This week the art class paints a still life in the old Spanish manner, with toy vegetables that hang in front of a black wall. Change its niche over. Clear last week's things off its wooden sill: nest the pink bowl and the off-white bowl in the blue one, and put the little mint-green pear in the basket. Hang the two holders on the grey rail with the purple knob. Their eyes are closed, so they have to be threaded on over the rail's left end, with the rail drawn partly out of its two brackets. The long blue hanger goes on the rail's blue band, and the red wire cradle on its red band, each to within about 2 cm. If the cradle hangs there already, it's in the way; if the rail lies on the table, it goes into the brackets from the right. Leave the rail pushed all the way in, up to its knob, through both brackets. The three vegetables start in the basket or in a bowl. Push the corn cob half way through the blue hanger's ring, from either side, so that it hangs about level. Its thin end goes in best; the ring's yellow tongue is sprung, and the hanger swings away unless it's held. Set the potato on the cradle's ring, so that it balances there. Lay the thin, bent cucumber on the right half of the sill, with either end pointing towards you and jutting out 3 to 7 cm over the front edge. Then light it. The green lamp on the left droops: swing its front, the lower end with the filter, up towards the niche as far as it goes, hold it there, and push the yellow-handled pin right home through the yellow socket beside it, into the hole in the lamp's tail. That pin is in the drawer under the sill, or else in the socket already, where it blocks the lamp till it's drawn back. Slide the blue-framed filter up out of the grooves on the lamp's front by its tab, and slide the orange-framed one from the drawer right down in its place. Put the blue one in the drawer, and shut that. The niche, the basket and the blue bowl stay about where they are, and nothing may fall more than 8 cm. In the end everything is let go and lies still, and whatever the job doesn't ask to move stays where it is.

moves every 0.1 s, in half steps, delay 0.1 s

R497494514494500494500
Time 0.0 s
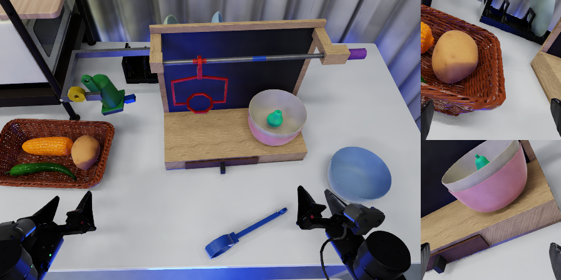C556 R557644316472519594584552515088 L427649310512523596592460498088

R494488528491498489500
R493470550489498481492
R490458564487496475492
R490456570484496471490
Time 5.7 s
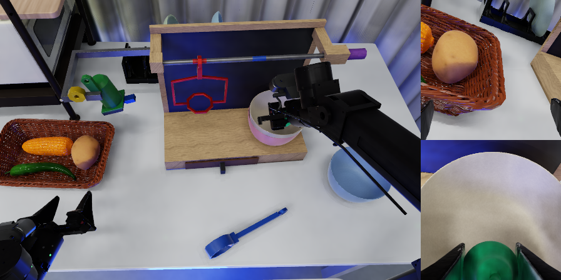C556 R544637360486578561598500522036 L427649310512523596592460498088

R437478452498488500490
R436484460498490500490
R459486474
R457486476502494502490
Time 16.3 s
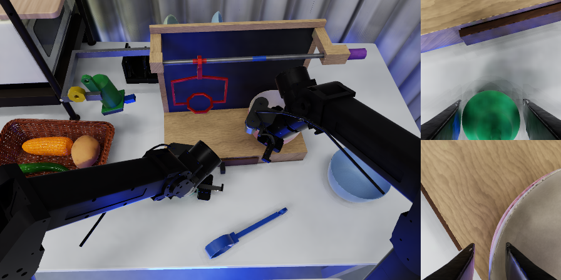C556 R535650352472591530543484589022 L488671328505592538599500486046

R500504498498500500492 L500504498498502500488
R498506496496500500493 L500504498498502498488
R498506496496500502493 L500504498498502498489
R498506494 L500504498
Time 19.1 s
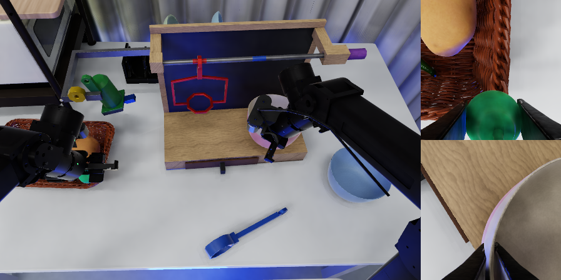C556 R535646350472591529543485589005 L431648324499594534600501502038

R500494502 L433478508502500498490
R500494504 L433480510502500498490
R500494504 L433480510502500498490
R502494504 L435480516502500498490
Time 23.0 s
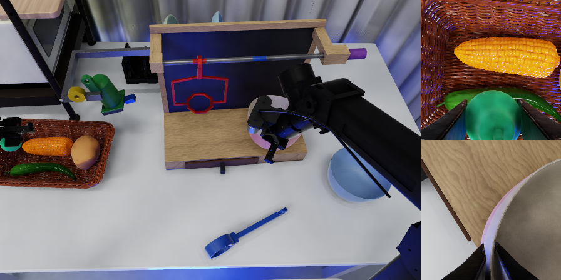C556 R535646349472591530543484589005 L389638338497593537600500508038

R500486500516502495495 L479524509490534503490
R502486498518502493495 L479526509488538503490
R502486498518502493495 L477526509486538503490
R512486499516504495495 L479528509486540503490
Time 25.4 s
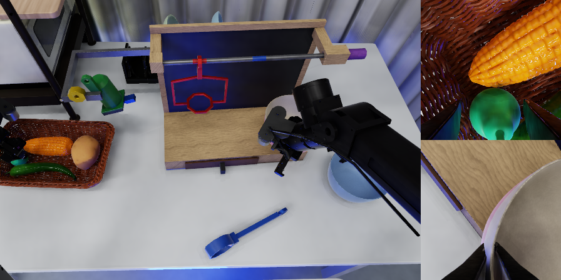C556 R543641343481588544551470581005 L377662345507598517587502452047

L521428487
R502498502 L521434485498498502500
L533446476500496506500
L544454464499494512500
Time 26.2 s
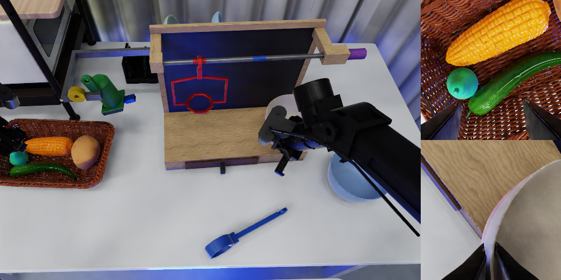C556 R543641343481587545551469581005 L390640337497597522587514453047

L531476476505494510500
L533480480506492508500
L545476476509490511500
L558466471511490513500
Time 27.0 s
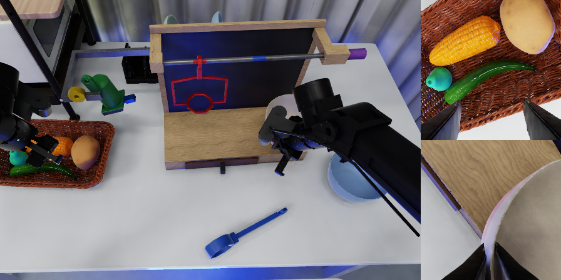C556 R543641343481587545551469581005 L411628329483592536586532461047

L564470504520486507495
L564470508522486505500
L538478506516488505500
L538474506518488503500
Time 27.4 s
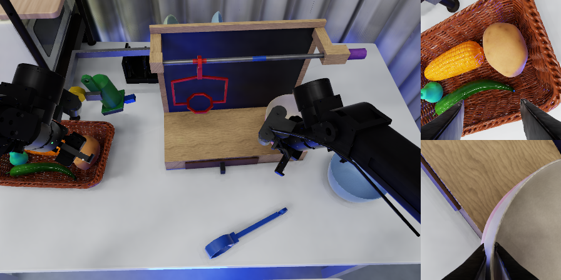C556 R543641343481587545551469581005 L424623329479587545587538468043

L550470509522488503500
L566466510526490501500
L538476506518490501500
L538474508520488499500
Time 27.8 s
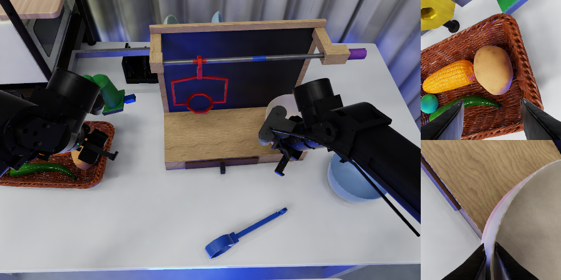C556 R543641343481587545551469581005 L435619330477581553587542474043

L550468509524488497500
L566464510528490496500
L540474508520490497500
L538472510520490495500
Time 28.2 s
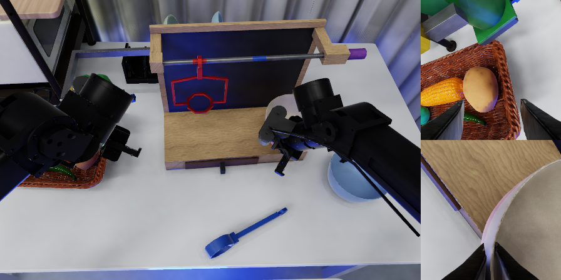C556 R543641343481587545551469581005 L446615331477575562589542482043

L550468509524490493500
L566462510529490492500
L540472508522490495500
L538472510522490493500
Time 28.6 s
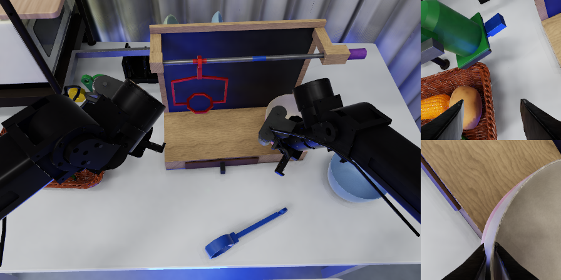C556 R543641343481587545551469581005 L456611332478569569591540489043

L547468511525490489500
L565462512529490486500
L565466522531490484495
L562470531531490482495
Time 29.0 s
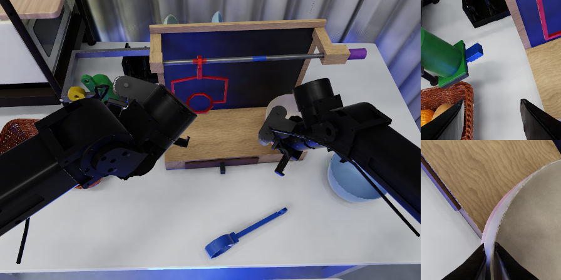C556 R543641343481587545551469581005 L467607333480561577593535496042

L554472533529490484500
L552476539527492481500
L552480547527492477500
L547484549525494479500
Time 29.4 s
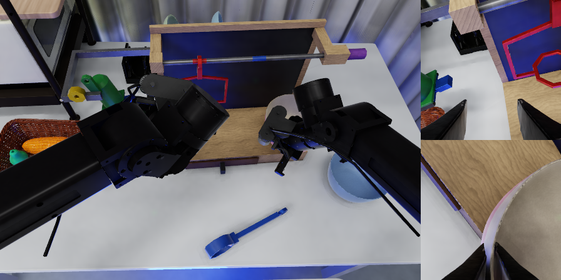C556 R543641343481587545551469581005 L479605339484551584597525503038

L544484544525494479500
L538482540521494481500
L532484536519494483500
L524488529515494487500
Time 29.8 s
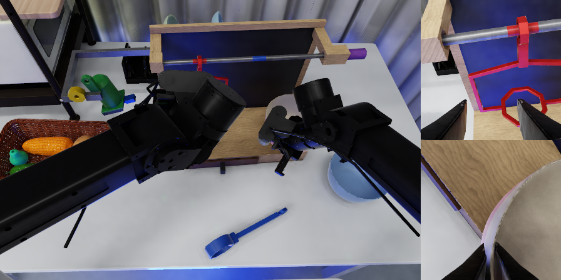C556 R543641343481587545551469581005 L488604347489543590599512507038

L515488523513494491500
L511488519510496493500
L509488517510496495500
L507490516508496494500
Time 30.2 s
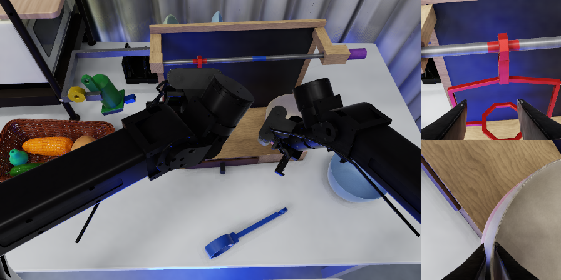C556 R543641343481587545551469581005 L492603351491539592600506507038

L507492514508494494500
L505492514508494494500
L507492514508496494500
L503492510506496496500
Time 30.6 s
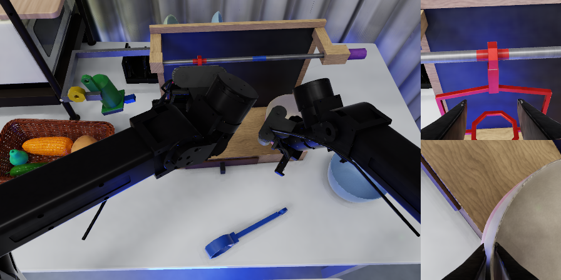C556 R543641343481587545551469581005 L494603353492537593600503508038

L500492506504496498500
L496494504
L494496504
L494496502
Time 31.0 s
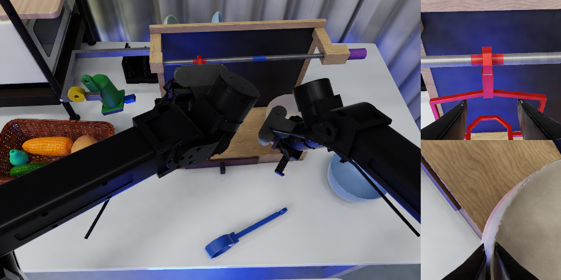C556 R543641343481587545551469581005 L496603354492535593600501508038

L494496502
L494496502
L494496502
L494498502
L496498502
L498498502
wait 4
R514496495
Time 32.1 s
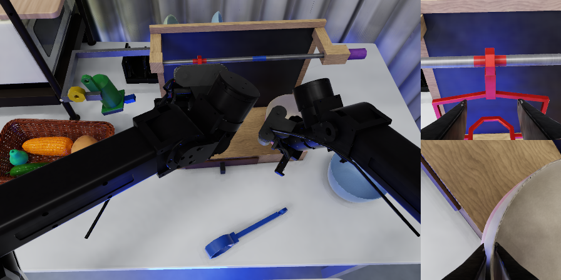C556 R543641343481587545551469581005 L495603354491535593600501509038

R529492488
R547490475500502498495
R560490465498502498495
R566494464496512500495
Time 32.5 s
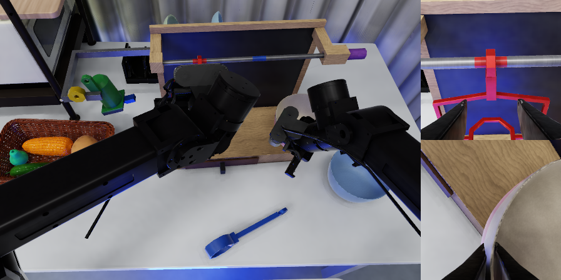C556 R550639341483587547552468579005 L495602354491534593600501509038

R566498464496522500495
R564504463496530502495
R568506464498538502495
R570506466498542500495
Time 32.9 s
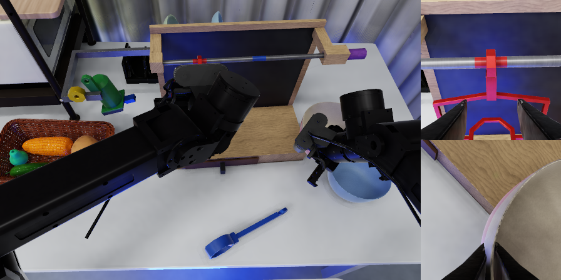C556 R563638335490587548563468571005 L495602354491534593600501509038

R568504466498542500495
R564508467498540500495
R562512469498538500495
R543528476498528500495
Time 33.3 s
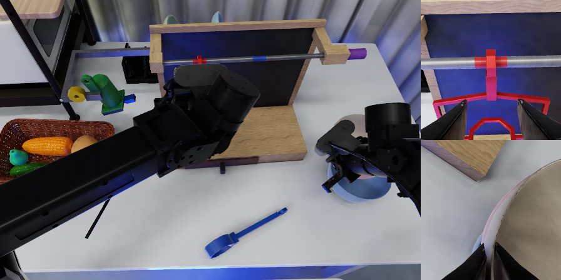C556 R575638329503587550578467553005 L495602354491534593600501509038

R529540484498518502495
R512552495500508502495
R504556502
R498548504
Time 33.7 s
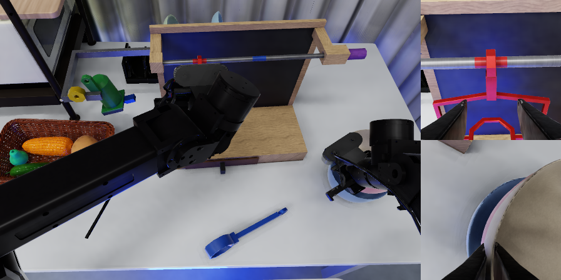C556 R580646326508588548583468545005 L495602354491534593600501509038

R498540504
R498532504
R498528504
R500520502
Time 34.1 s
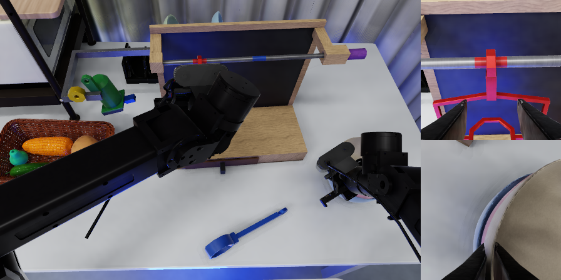C556 R580653326508587548583467545005 L495602354491534593600501509038

R498516502
R498510502500502502519
R500506500498502502519
R498504498498502502515
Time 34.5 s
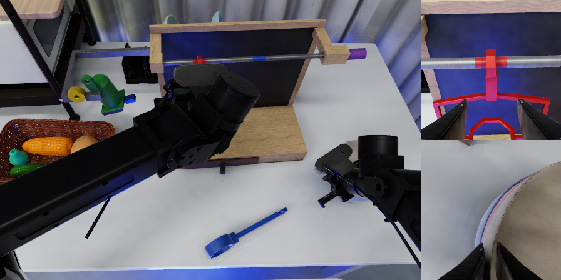C556 R580655327508587549583467545015 L495602354491534593600501509038

R498506494
R498508494
R498508494
R498508494
R498508494
R498508494
R497494486
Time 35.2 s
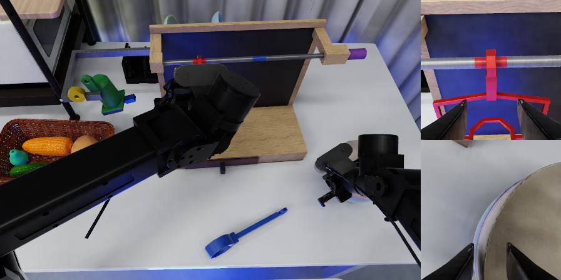C556 R580655327508587550583467544023 L495602354491534593600501509038

R495480480
R494452472
R494432468
R496420470500502502500
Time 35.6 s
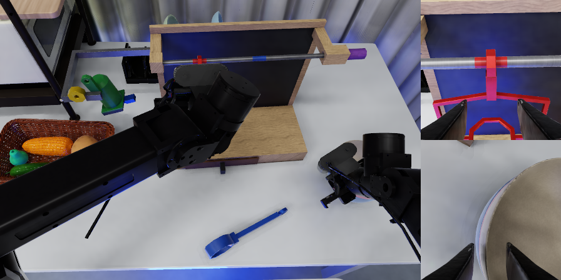C556 R580651325508587549584468544023 L495602354491534593600501509038

R497418476498504504500
R498434492501514510500
R498450504505522516500
R497468514507528522500
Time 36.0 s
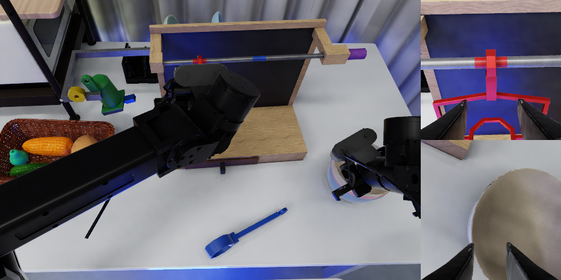C556 R579634322508585551587469539023 L495602354491534593600501509038

R497474522511532527500
R496476528510532529500
R496472532512532529500
R496470532514532529505
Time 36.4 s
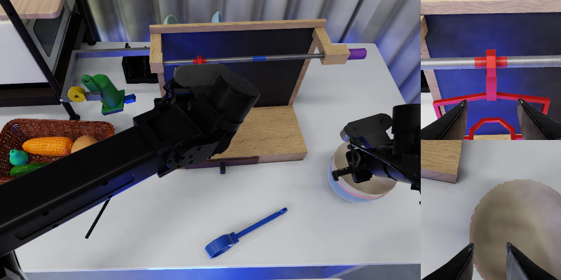C556 R579629326505583555596481519023 L495602354491534593600501509038

R496472532514534531505
R498472532514532531505
R498472532512532531500
R498472532512530531500
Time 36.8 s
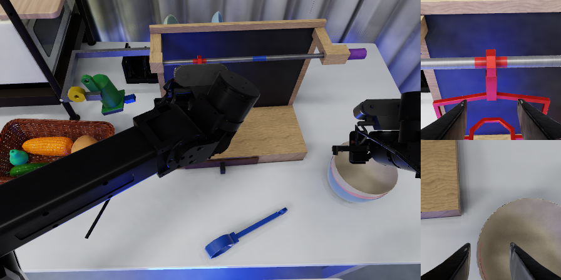C556 R578624332503579561600498498029 L495602354491534593600501509038

R498470534512530531500
R498470534512530531500
R498470534512530533500
R498472532512530533500
